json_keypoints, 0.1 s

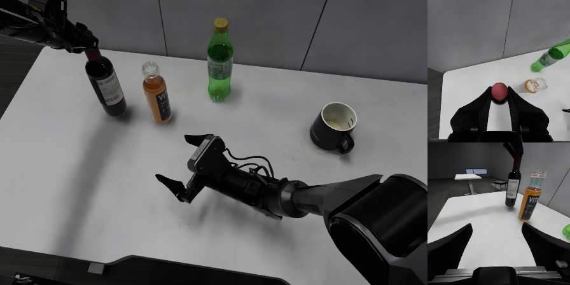R 308 97 102, 34 91 -24, 93 -35 -1, 99. L 478 314 240, 61 -18 -77, -26 -97 2, 29. Camera 21 -29 689, 50 8 -86, 16 -99 0
{"right": {"points": [267.1, -11.7, 130.7, 252.5, 118.3, 102.2, 363.9, 76.1, 101.1]}, "left": {"points": [405.2, 335.8, 333.0, 472.0, 290.1, 241.0, 484.8, 337.9, 239.9]}}

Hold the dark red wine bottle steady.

{"right": {"points": [267.2, -11.8, 131.0, 252.6, 118.3, 102.2, 364.0, 75.9, 101.1]}, "left": {"points": [353.5, 322.9, 363.4, 424.8, 276.2, 278.3, 434.0, 293.9, 278.6]}}
